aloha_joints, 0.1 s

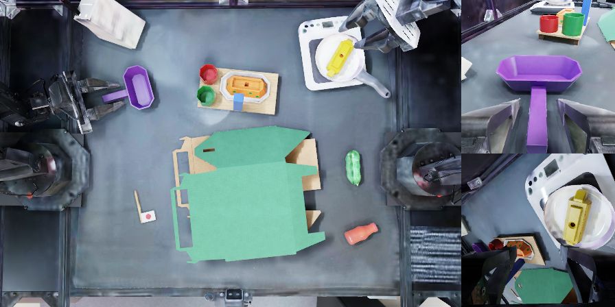R joints -73 -8 29 38 61 27, 285 -251 156, 2 56 -83, -43 -75 -51, 50. L joints 102 27 74 80 -73 12, 190 297 19, 28 -90 -33, -95 -30 0, 39. Camera 2 4 852, 4 1 -100, 0 -100 -1
[1.784, 0.467, 1.298, 1.397, -1.274, 0.204, 0.63, -1.266, -0.135, 0.508, 0.657, 1.065, 0.474, 0.80]

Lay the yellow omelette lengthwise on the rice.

[1.784, 0.467, 1.298, 1.397, -1.274, 0.204, 0.65, -1.312, 0.041, 0.331, 0.576, 1.272, 0.565, 0.80]
